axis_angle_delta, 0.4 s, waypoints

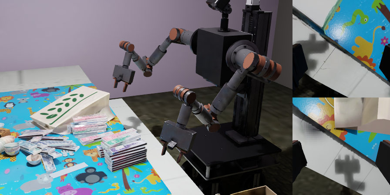R 449 -451 211, 28 1 -96, 55 -82 15, 72. L 464 443 171, 29 0 -96, 60 -78 18, 72. Camera 1034 1674 946, -32 -88 -34, -94 34 0

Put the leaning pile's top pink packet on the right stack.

right position: 7.3 7.0 4.3; rotation: 0.46 -0.46 -0.76 19.8
left rotation: 0.33 0.92 -0.23 0.1
